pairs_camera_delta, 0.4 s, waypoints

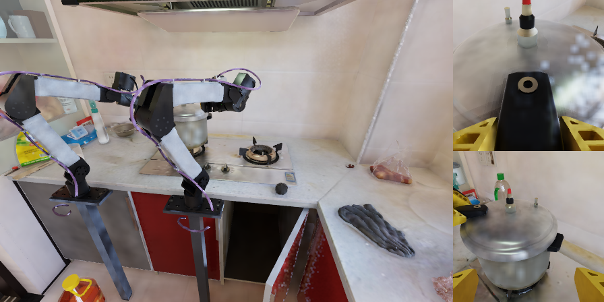R -58 -205 840, -54 -23 81, 84 -26 49, 74. L -303 -197 943, 73 11 68, 60 38 -70, 45. Camera 542, 0 -88 -48

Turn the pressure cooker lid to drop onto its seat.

R: position x=+0 y=+0 z=+0 grip=+1 | L: position x=+2 y=-17 z=-19 rotation rx=+7.4 ry=+5.2 rz=-5.3 grip=-45
